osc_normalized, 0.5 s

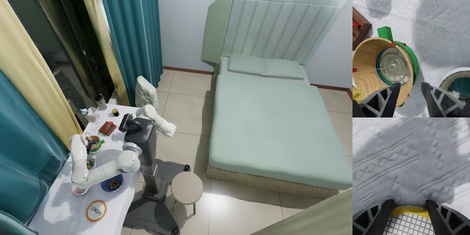R 207 -276 3, 30 18 -94, 50 -87 -1, 45. L 462 3 157, 13 -29 -95, -40 86 -31, 29. Camera -374 658 1519, 10 -62 -78, -99 -16 0

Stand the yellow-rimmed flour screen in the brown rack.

[-0.079, -0.040, -0.004, 0.000, 0.000, 0.000, -0.08, 0.000, 0.000, 0.000, 0.000, 0.000, 0.000, 0.27]
